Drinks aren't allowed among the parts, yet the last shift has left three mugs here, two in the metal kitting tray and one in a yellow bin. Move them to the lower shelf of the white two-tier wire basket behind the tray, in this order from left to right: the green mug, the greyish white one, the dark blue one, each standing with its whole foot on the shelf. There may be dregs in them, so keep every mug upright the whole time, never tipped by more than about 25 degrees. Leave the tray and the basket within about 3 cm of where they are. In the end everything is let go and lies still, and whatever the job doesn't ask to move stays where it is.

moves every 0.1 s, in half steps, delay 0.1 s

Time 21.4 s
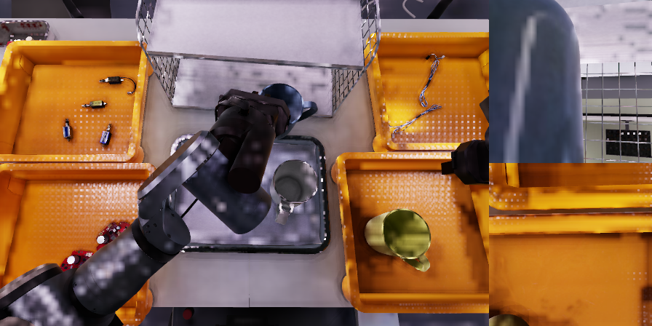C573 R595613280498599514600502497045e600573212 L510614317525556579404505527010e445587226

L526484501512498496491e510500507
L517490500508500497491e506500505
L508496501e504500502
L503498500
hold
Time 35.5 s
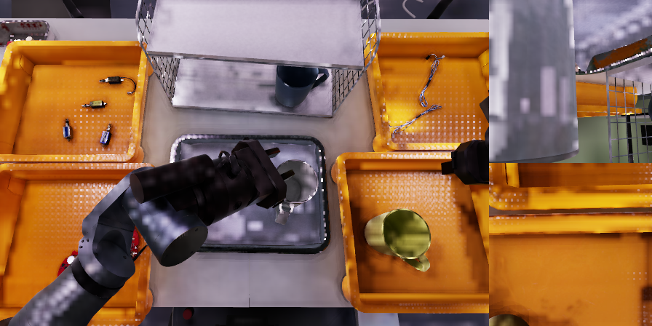C573 R595613280498599514600502497045e600573212 L520621286572556542449500586036e430586212

L507510503
L507508503e494500516
L505508504e493498517
L502508503
L504508502
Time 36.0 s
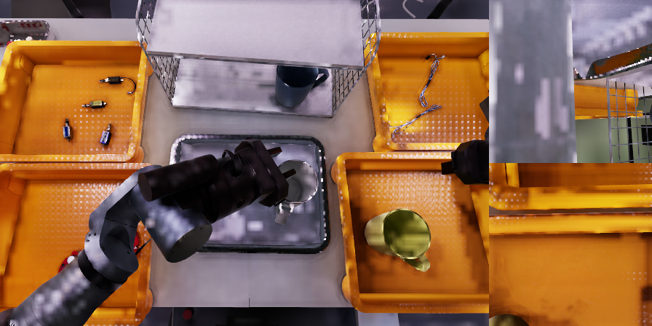C573 R595613280498599514600502497045e600573212 L521623287572556542449500586036e429586214

L504506502
L504504502
L503504500
L503504500
L503504500
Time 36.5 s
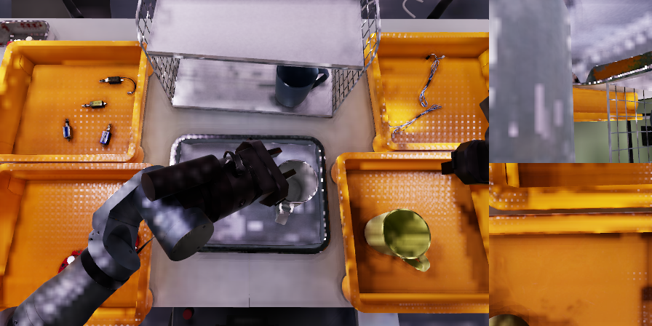C573 R595613280498599514600502497045e600573212 L521625287572556542449500586036e429586215

L504504502e494498512
L504504502e495498514
L501506502
L503506500
L503506500
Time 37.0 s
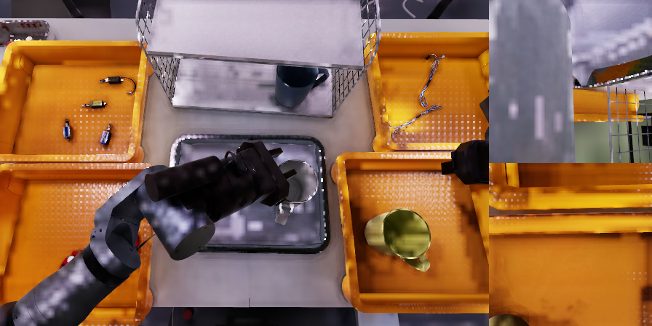C573 R595613280498599514600502497045e600573212 L522626287572556542449500586036e429586216

L503504500
L503504500
L504504502
L504502502
hold
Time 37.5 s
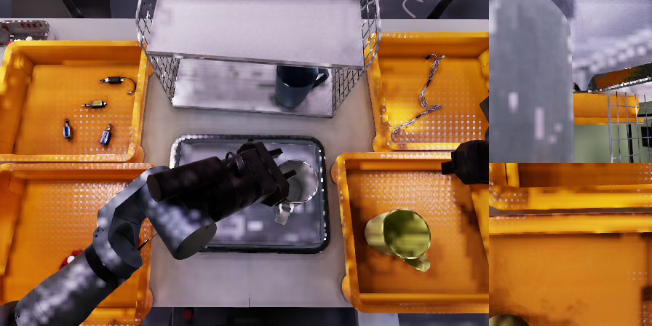C573 R595613280498599514600502497045e600573212 L522627288572556542449500586036e429586216

hold
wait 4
L500500500500500500464
L500500500500500500464
L500500500500500500477
L498500501500500500489
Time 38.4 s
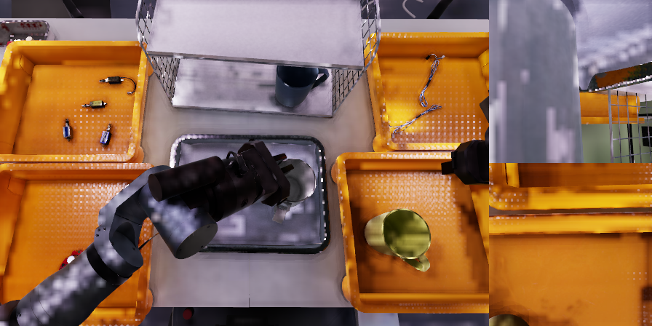C573 R595613280498599514600502497045e600573212 L522627288572556542449500586012e429586217

L498500501500500500489
L497502500500500500489
L499502498
hold
hold
